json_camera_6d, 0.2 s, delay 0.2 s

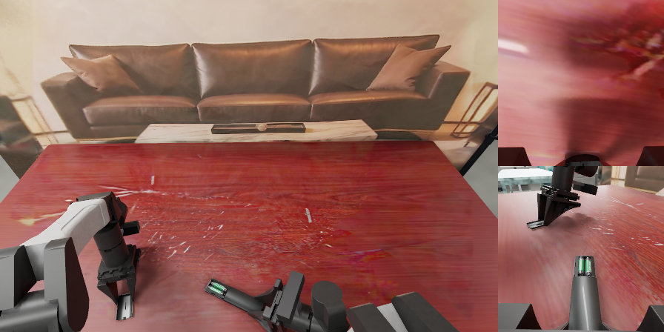R 15 340 651, -88 -10 47, 42 -62 66, 33. L -305 323 662, 6 89 46, 97 -16 18, 32. Camera 703, 0 -73 -69
{"right": {"position": [0.015, 0.340, 0.651], "rotation": [-0.222, -0.774, -0.593, 0.422, -0.625, 0.657], "gripper": 0.033}, "left": {"position": [-0.305, 0.323, 0.662], "rotation": [-0.235, -0.436, 0.869, 0.970, -0.160, 0.183], "gripper": 0.032}}

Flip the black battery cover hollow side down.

{"right": {"position": [0.018, 0.355, 0.655], "rotation": [-0.243, -0.805, -0.542, 0.429, -0.590, 0.684], "gripper": 0.020}, "left": {"position": [-0.305, 0.289, 0.635], "rotation": [-0.234, -0.473, 0.849, 0.972, -0.139, 0.191], "gripper": 0.021}}
